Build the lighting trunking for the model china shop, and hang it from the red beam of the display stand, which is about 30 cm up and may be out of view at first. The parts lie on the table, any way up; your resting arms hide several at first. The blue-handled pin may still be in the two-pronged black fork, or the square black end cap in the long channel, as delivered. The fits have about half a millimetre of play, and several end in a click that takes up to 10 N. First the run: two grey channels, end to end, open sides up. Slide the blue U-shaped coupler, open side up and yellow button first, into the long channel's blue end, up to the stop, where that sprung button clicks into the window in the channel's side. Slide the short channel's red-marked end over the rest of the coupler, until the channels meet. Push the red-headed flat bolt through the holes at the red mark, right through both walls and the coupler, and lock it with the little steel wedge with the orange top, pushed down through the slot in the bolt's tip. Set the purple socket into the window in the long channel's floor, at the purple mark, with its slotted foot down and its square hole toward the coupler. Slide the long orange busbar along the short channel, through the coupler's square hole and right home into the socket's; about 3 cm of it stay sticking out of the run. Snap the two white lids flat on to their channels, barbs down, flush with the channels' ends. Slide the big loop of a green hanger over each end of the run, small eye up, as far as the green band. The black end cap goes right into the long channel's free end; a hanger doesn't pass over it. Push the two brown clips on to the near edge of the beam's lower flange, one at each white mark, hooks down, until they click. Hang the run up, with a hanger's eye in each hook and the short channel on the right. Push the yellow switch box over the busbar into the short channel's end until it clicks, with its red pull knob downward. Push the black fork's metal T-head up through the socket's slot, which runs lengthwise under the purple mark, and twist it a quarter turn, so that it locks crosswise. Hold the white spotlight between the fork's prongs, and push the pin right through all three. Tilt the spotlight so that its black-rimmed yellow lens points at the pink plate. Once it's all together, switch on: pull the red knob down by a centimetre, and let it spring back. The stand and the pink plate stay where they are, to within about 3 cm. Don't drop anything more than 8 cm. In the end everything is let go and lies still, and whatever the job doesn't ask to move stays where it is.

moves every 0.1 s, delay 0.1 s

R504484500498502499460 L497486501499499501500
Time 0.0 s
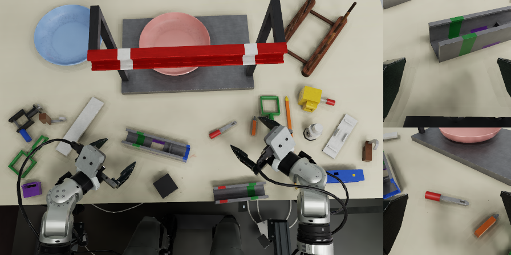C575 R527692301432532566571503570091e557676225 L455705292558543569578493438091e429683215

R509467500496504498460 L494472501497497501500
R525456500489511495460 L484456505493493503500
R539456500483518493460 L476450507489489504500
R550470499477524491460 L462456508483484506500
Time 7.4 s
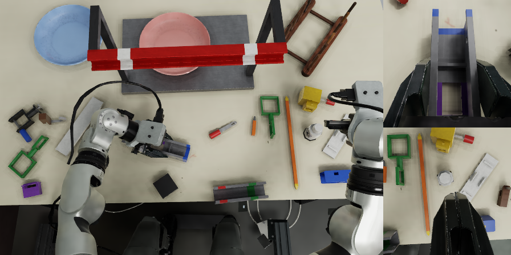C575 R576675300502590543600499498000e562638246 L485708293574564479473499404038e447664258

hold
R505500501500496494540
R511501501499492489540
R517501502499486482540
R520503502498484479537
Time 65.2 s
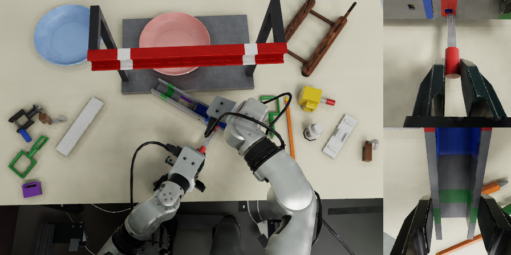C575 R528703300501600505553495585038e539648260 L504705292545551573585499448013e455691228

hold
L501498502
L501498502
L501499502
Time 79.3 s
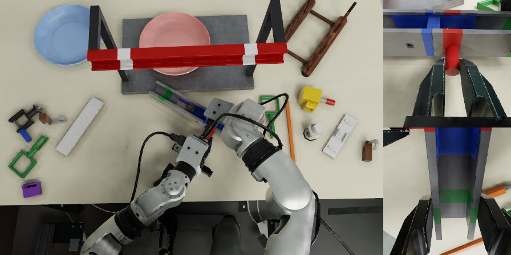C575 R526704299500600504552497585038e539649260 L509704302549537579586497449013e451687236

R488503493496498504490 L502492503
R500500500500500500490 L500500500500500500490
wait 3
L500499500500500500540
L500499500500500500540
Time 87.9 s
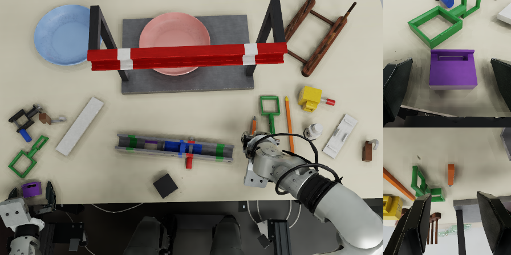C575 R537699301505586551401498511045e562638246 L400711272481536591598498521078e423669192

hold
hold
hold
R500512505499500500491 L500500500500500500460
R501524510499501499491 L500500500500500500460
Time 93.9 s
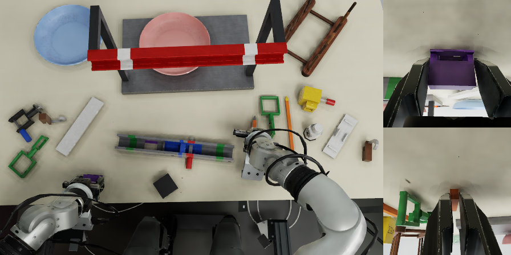C575 R537711306505586550401499512008e557645250 L437711277503586551400501505063e411653219

L502499500500500499515
L502499501
L501499501
hold
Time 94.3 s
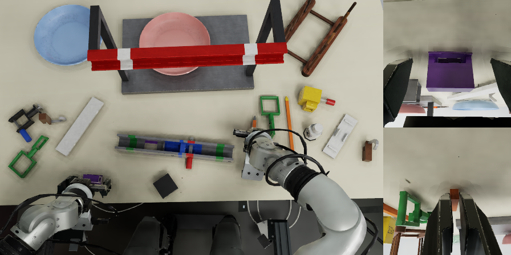C575 R537711306505586550401499512008e557645250 L438711277503586551400501505077e411652218

hold
L500494498
L500489495
L502485493
L503484495
L503481496499500499500
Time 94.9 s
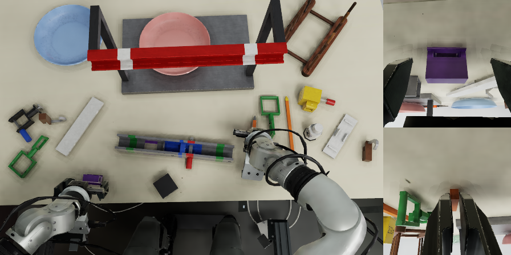C575 R537711306505586550401499512008e557645250 L437707274502586550400500505077e411647218

L503478496497500499500
L504474499490500499500
L504472502485500499500
L501479499479499500500e501514522
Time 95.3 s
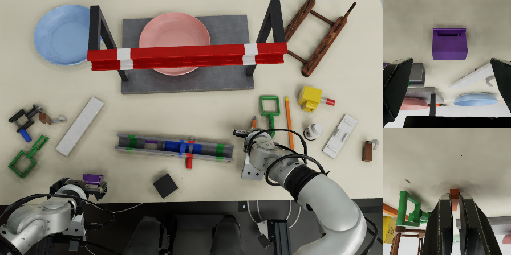C575 R537711306505586550401499512008e557645250 L439696278503588547400499508077e412640221

L498497486473499500500
L496505484479500501500
L494507486487499501500
L496506492494499501500
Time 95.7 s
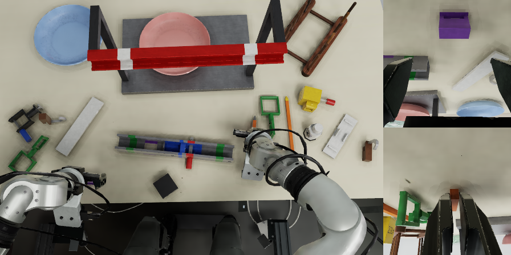C575 R537711306505586550401499512008e557645250 L438694275502596527400500508077e412644227

L498502498
hold
hold
hold
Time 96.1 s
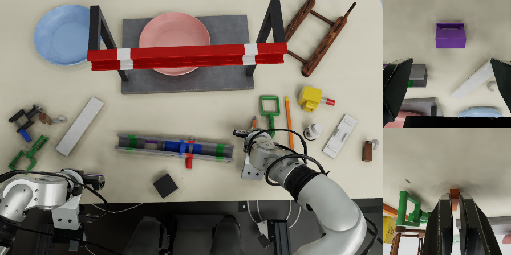C575 R537711306505586550401499512008e557645250 L438695274502597525400500507077e412644228

hold
L500512503
L499525506
L497530507
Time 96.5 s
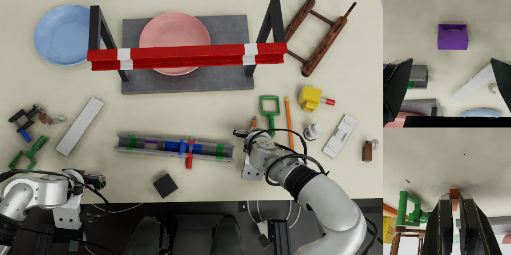C575 R537711306505586550401499512008e557645250 L439699274504597524400502508077e413647228

L495526507
L496519506
L497516505
L497510502
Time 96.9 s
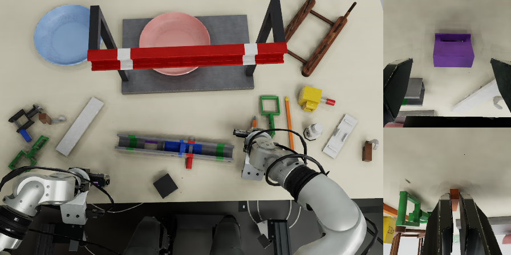C575 R537711306505586550401499512008e557645250 L438706277503597525400501507077e413653230

L498505501
L498502500
hold
hold
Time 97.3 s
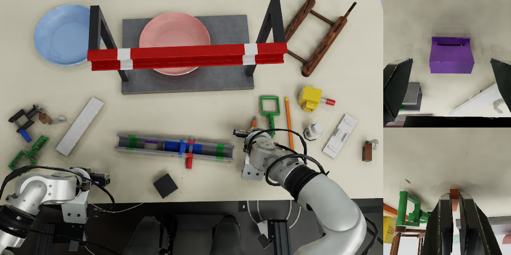C575 R537711306505586550401499512008e557645250 L438707277502597525400500507077e414654230

L500500500501500500460
L500500500501500500460
L500500500501501500460
L500499501501500501460
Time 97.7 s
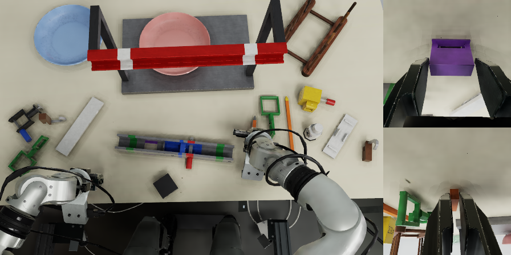C575 R537711306505586550401499512008e557645250 L438708277502597525400501507038e414654230

L500499500500500500463
L500500500500500500463
L500500500500500500463
hold
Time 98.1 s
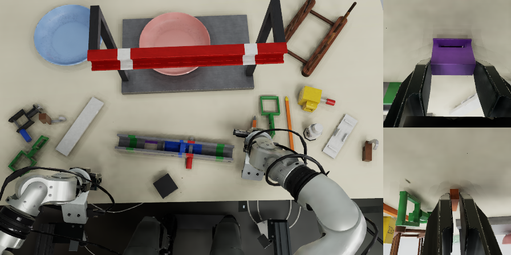C575 R537711306505586550401499512008e557645250 L438708277502597526400500507038e413653230

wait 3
L500494500
L500487500
L506482502
L511481504
L525478511
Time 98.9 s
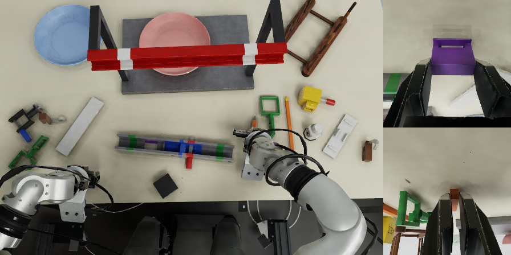C575 R537711306505586550401499512008e557645250 L438702279501596527400499507038e414652233

L535475516498501499490
L549478524497501498490
L553483526495500499490
L554494529495499500490e538496548
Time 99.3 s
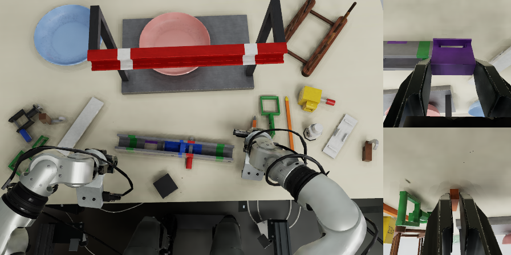C575 R537711306505586550401499512008e557645250 L456692288504596529401501511038e422651244

L552503530496499500490e542493542
L537514524497498501490
L526521518
L510514512
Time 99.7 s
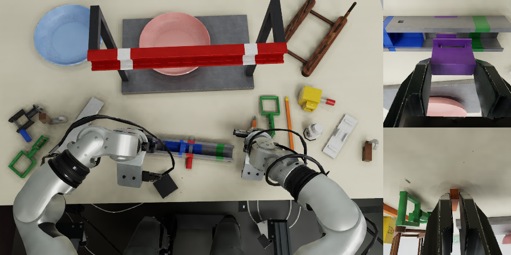C575 R537711306505586550401499512008e557645250 L471695295504597524401501510038e433651256

L505504507
L501498504
L503497503
L503496503
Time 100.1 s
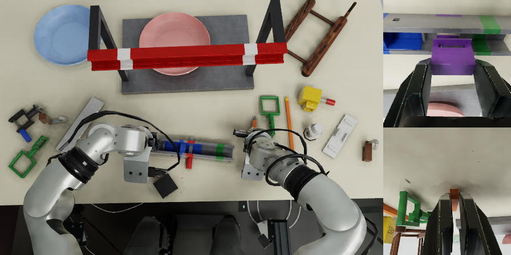C575 R537711306505586550401499512008e557645250 L471697297502597524400500508038e436653257

L503496502
L503497501
L502499501
hold
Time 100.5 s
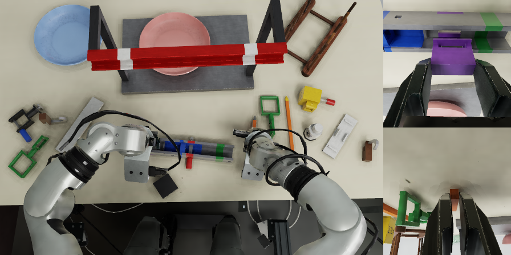C575 R537711306505586550401499512008e557645250 L472696297503597525400501509038e436652258

hold
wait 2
L500503499
L500506499
L500507499
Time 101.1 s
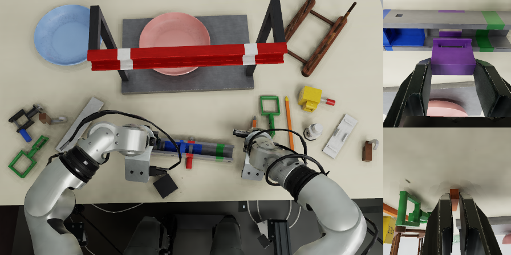C575 R537711306505586550401499512008e557645250 L472697298503597525400501509038e436652258

L499508499
L499507499e499496500
L499507499e499495501
L499506499
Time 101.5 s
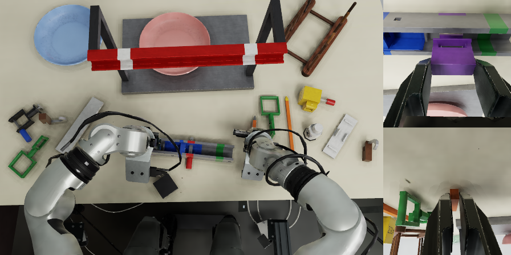C575 R537711306505586550401499512008e557645250 L472698298503597525400501509038e436652258

L500506498
L500504499
L500506499
L499508499
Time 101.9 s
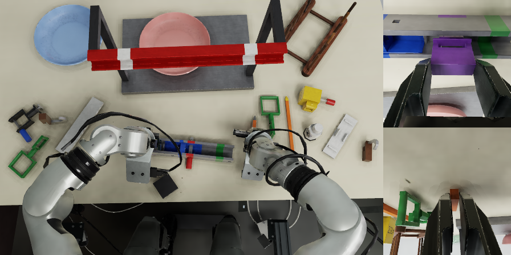C575 R537711306505586550401499512008e557645250 L472700297503597525400501509038e436652258

L499509499
L499510499
L499510499
L499507499
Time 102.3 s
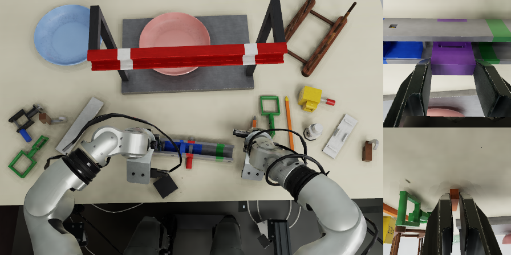C575 R537711306505586550401499512008e557645250 L472702297503597525400501510038e436653257

L499504499
L499503499
L499503499
L499503499
L499502499
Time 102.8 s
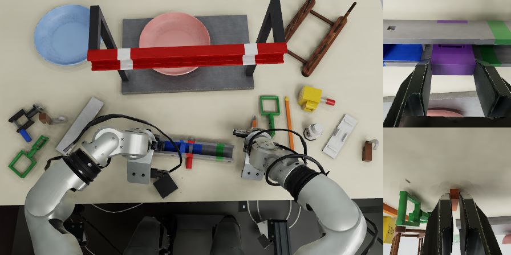C575 R537711306505586550401499512008e557645250 L472703297503597525400501510038e436653257

hold
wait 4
L499503499499500503490
L497506499498500504490
L496507499497500506490
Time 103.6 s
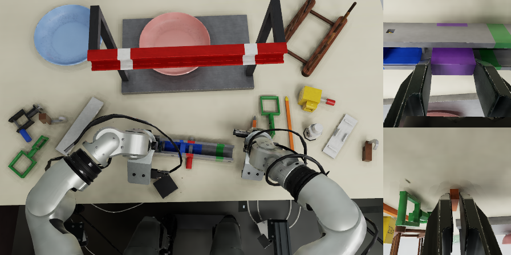C575 R537711306505586550401499512008e557645250 L472704297501597524400499509038e437654258

L496506500497500506490
L498505500498500505490
L498504500499500503490
L499502501
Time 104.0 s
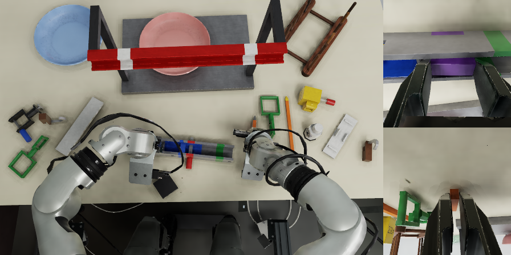C575 R537711306505586550401499512008e557645250 L471707297496598521401494509038e439654258

L500502501
L500502501
L499502501
L500502501
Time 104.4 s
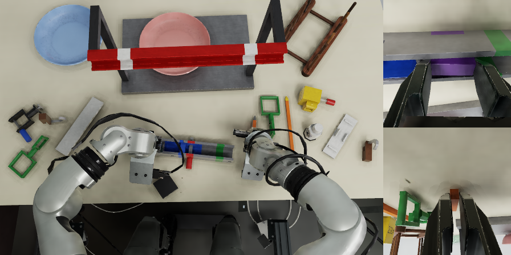C575 R537711306505586550401499512008e557645250 L471707297496598521401494509038e439655259

L500502501
L501501501
L503501501
L504501500
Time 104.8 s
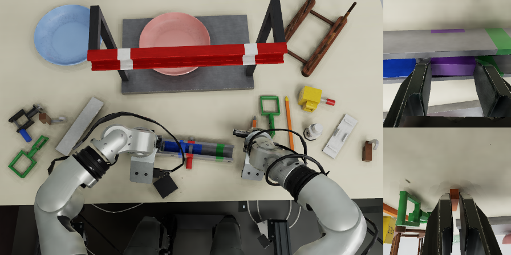C575 R537711306505586550401499512008e557645250 L471707298495598521401493509038e440655259

L505501500
L505501499
L505502499501500498490
L503502499501500496490
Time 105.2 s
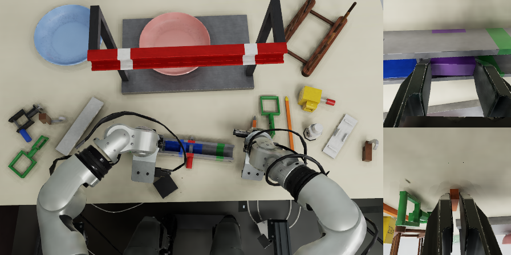C575 R537711306505586550401499512008e557645250 L472707298494597522401492508038e440655259

L503503498502501495490
L502503497501501494490
L501504497501501494490
L500504497500501496490
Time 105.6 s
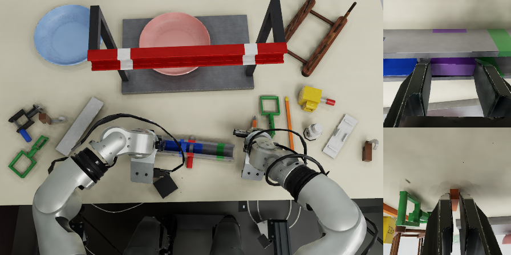C575 R537711306505586550401499512008e557645250 L472707298500597524400498508038e438655258

L500504497
L500504496
L500504496
L500504496
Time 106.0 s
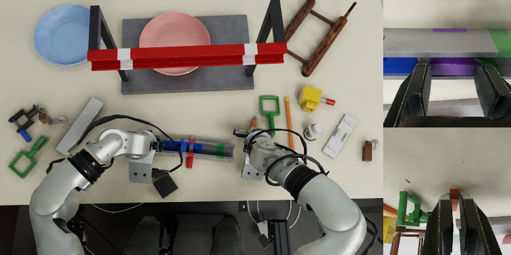C575 R537711306505586550401499512008e557645250 L472707298501597525400499509038e437655258

L500504496
L500504496
L500504496
L500504497
L500504497
L500499497
L501494497497500499490
L502491496
L502488498
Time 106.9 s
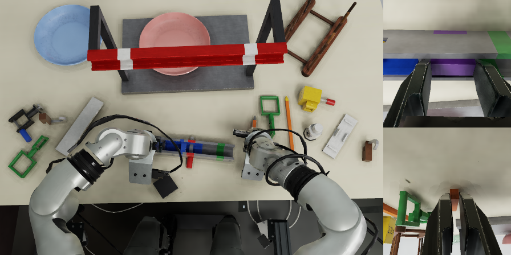C575 R537711306505586550401499512008e557645250 L472706297502597523400500509038e437655258

L502491499
L502493500
L502496500
L502496501
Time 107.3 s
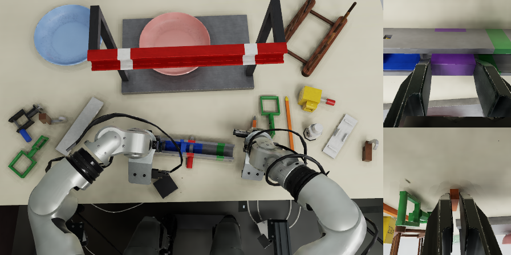C575 R537711306505586550401499512008e557645250 L472705297502598522400500508038e437654258

L502496501
L502496501
L501497500
L501498500
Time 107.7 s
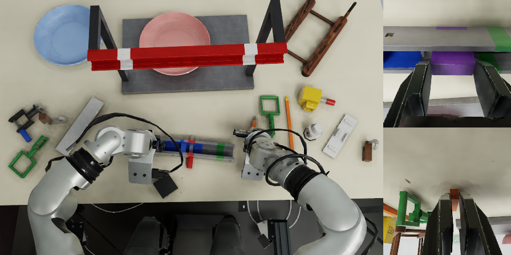C575 R537711306505586550401499512008e557645250 L472704297502597522400500509038e437654258

hold
hold
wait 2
L498502500500500502490
L497503500500499504490
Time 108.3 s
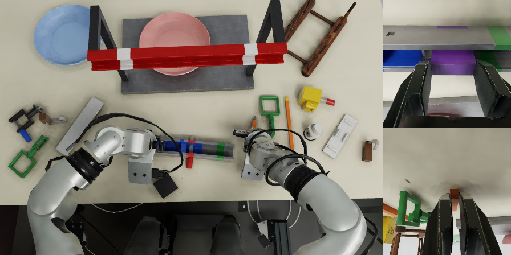C575 R537711306505586550401499512008e557645250 L473704297502597523400500509038e437654258

L496506500499499505490
L495508500498499506490
L496508500498499505490
L497507500499500504490
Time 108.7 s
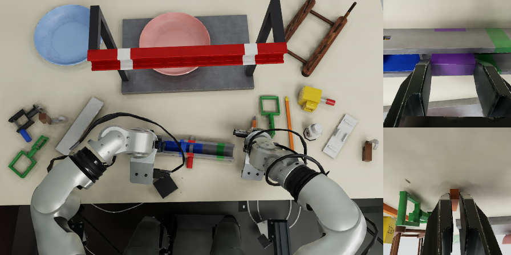C575 R537711306505586550401499512008e557645250 L472706297497598521400495508038e439654258

L497506500
L497505501
L498505501
L498505501
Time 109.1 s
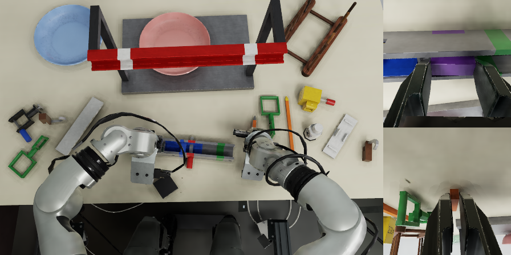C575 R537711306505586550401499512008e557645250 L472707297496598521400494508038e439654259

L498504501
L498503501
L500503501
L501502501
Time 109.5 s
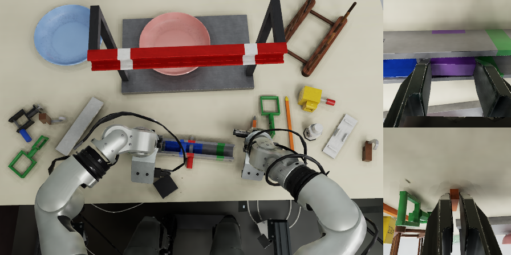C575 R537711306505586550401499512008e557645250 L472707297496598521400494508038e440655259

L502502501
L502502500
L502502500
L501502500501500500490
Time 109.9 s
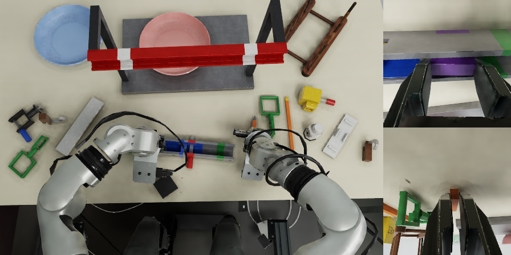C575 R537711306505586550401499512008e557645250 L473707297496598521401494508038e441655259

L500503500502500498490
L500503499502500496490
L498503499502500495490e491498496
L497503499502500495490e491498496
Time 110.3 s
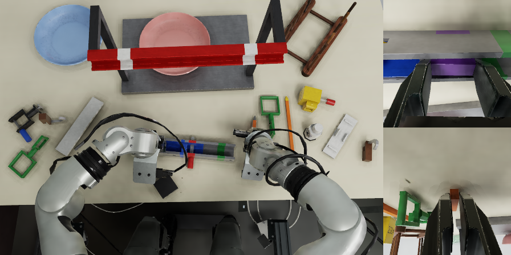C575 R537711306505586550401499512008e557645250 L473707297500597523400498507038e439655259

L497504498
L498504499
L498504499
L497504499
